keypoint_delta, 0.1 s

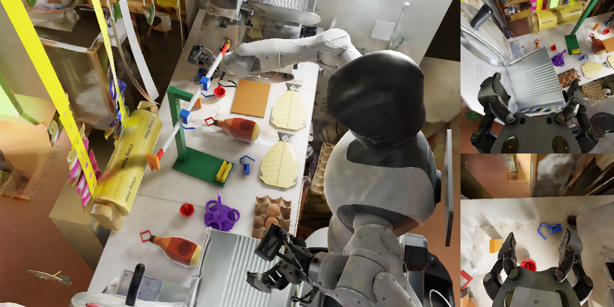R -112 1248 1200, -67 65 36, 33 -18 93, 94. L 77 936 343, -70 58 42, 50 -2 87, 121. Camera 1335, 0 84 55, 100 -1 0

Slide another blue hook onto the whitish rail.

R490510524499502496517517501
